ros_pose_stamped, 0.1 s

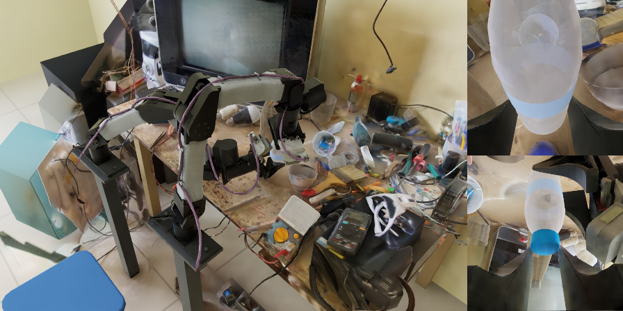R 363 -253 191, 24 20 -95, -84 54 -10, 29. L 393 -231 66, 93 -35 9, -31 -91 -27, 53. Camera -392 -822 894, 54 55 -64, 71 -70 0
right_pose: {position: {x: 0.3632, y: -0.2533, z: 0.1906}, orientation: {x: -0.479, y: 0.863, z: 0.031, w: 0.157}}
right_gripper: {position: 0.0293}
left_pose: {position: {x: 0.3934, y: -0.2306, z: 0.0663}, orientation: {x: 0.643, y: -0.210, z: 0.736, w: 0.030}}
left_gripper: {position: 0.0535}

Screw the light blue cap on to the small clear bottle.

right_pose: {position: {x: 0.3629, y: -0.2533, z: 0.1906}, orientation: {x: -0.479, y: 0.863, z: 0.031, w: 0.157}}
right_gripper: {position: 0.0232}
left_pose: {position: {x: 0.3930, y: -0.2306, z: 0.0663}, orientation: {x: 0.643, y: -0.209, z: 0.736, w: 0.029}}
left_gripper: {position: 0.0122}
